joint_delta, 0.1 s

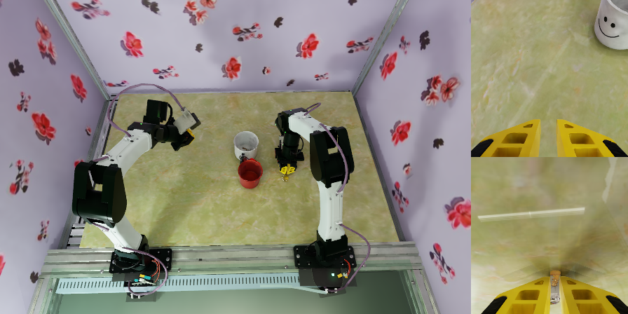R joints 15 126 92 -76 -5 15, 319 -212 13, -35 2 -94, -5 -100 0, 6. L joints -13 97 70 -26 26 41, 413 150 133, 45 -52 -73, -84 -53 -13, 11. Camera -162 -8 947, 51 -1 -86, -2 -100 0

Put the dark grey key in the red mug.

R514451510474504506494 L500500500500500500501
